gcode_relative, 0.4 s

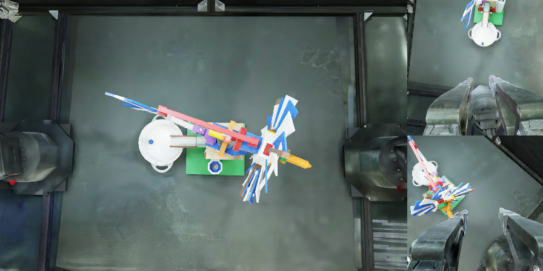R 49 -216 510, 46 42 -78, 69 -72 2, 34. L 35 309 492, 12 -52 -85, -99 -14 -5, 18. Camera 2 -4 694, 9 2 -100, 1 -100 -2

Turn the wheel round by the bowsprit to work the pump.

T1 G91 G1 X0.8 Y-0.6 Z0.0 A-0.2 B0.0 C-0.2 S34.8
T2 G91 G1 X0.0 Y0.0 Z0.0 A0.0 B0.0 C0.0 S18.3
